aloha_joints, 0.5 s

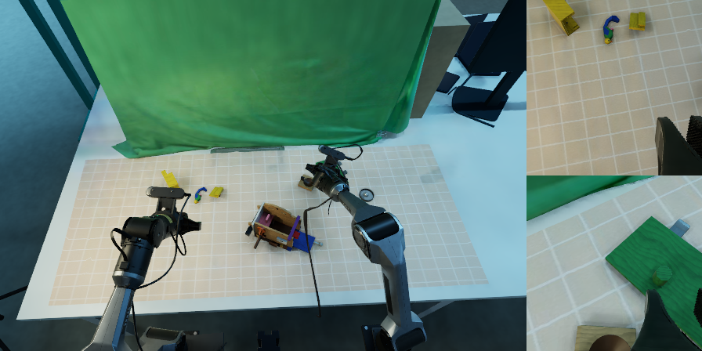R joints 21 129 -95 -46 36 79, 548 -193 62, 63 -23 -75, -42 -90 -8, 29. L joints -11 61 -62 -1 60 1, 277 258 252, 54 -8 -84, -14 -99 0, 16. Camera -112 33 1027, 56 0 -83, -2 -100 -2
[-0.195, 1.071, -1.080, -0.009, 1.054, 0.014, 0.16, 0.363, 2.247, -1.660, -0.803, 0.635, 1.380, 0.29]

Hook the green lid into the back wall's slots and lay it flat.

[-0.195, 1.071, -1.080, -0.009, 1.054, 0.014, 0.16, 0.350, 2.316, -1.720, -0.819, 0.632, 1.383, 0.24]
